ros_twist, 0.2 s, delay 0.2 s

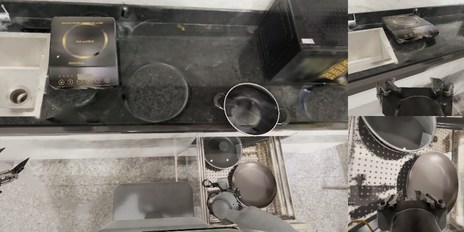R 156 -386 -271, 19 -42 -89, 10 -89 45, 28. L 290 443 92, 73 -32 -61, -38 -93 3, 88. Camera 152 2 846, 33 -10 -94, -4 -100 9

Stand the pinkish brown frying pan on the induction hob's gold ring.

right_twist: {linear: {x: 0.005, y: -0.008, z: -0.018}, angular: {x: 0.00, y: 0.00, z: 0.00}}
right_gripper: {position: 0.028}
left_twist: {linear: {x: 0.000, y: 0.000, z: 0.000}, angular: {x: 0.00, y: 0.00, z: 0.00}}
left_gripper: {position: 0.088}
